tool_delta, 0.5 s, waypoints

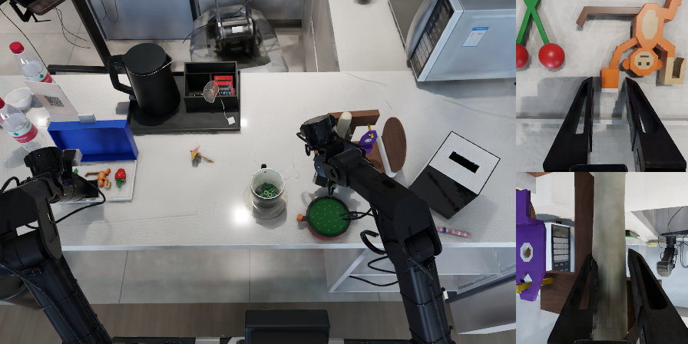R 206 791 530, 31 60 74, -92 0 39, 23. L -465 896 437, -3 90 44, 100 1 7, 23. Camera 918, 0 88 48, 100 0 0

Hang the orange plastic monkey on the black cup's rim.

R505500501499501499517 L501500500500501500477
